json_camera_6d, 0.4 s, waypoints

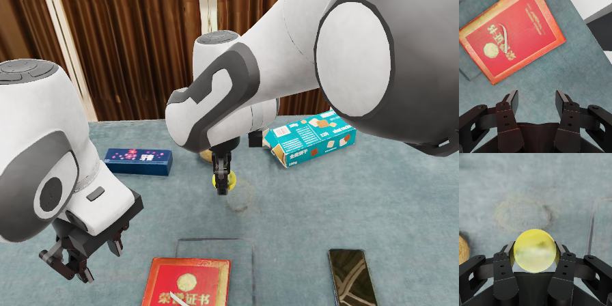R -14 57 870, 2 74 67, -1 67 -74, 47. L -196 162 612, 2 74 67, -59 55 -59, 47. Camera 702, -1 -74 -68
{"right": {"position": [-0.014, 0.057, 0.870], "rotation": [1.000, -0.009, -0.015, -0.005, 0.669, -0.743], "gripper": 0.047}, "left": {"position": [-0.196, 0.162, 0.612], "rotation": [0.808, 0.385, -0.446, -0.589, 0.553, -0.590], "gripper": 0.047}}

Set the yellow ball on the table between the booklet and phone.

{"right": {"position": [0.073, 0.149, 0.760], "rotation": [1.000, -0.006, -0.013, -0.006, 0.675, -0.738], "gripper": 0.007}, "left": {"position": [-0.196, 0.162, 0.611], "rotation": [0.808, 0.385, -0.446, -0.589, 0.553, -0.590], "gripper": 0.047}}
